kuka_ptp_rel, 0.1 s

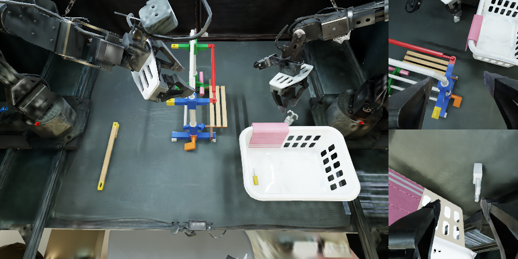R joints -23 -14 47 17 69 20, 11 -272 92, -33 -8 -94, 63 -76 -15, 45. L joints -23 -8 10 40 54 -59, -70 27 307, 25 -73 -63, -94 -34 2, 59. Camera -399 -5 674, 50 2 -87, 1 -100 -2

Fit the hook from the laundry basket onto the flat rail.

R: PTP_REL {A1 0.40, A2 -0.07, A3 0.06, A4 -1.43, A5 0.07, A6 1.07}
R: GRIP(44.5)
L: GRIP(59.6)
